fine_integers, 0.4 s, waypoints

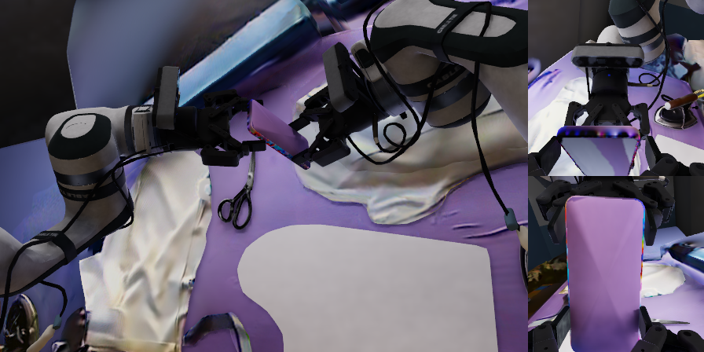R 589 57 217, -22 95 -21, 96 17 -20, 72. L 599 76 292, 6 -89 -46, -96 -18 21, 89. Camera 262 -246 893, 34 45 -83, 1 -88 -47
58873,5653,21703,-13067,-13230,-8066,7220,59898,7638,29170,17471,-12729,8495,8920

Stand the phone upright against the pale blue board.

58871,5660,21716,-13064,-13224,-8051,3154,59982,7400,29035,17394,-12739,8497,4507
